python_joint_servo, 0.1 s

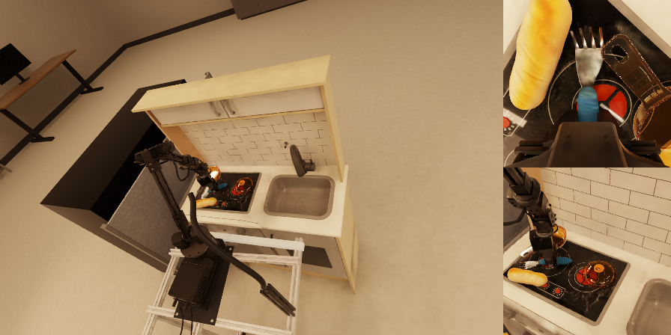R joints 25 32 23 1 33 -104, 286 130 83, 0 0 -100, 80 60 -1, 22. Camera -208 -498 837, 56 45 -70, 27 -89 -36
arm.servo_j([0.436, 0.562, 0.407, 0.022, 0.581, -1.812])
arm.gripper.move(0.022)

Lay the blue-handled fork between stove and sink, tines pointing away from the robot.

arm.servo_j([0.433, 0.478, 0.413, 0.031, 0.651, -1.814])
arm.gripper.move(0.000)
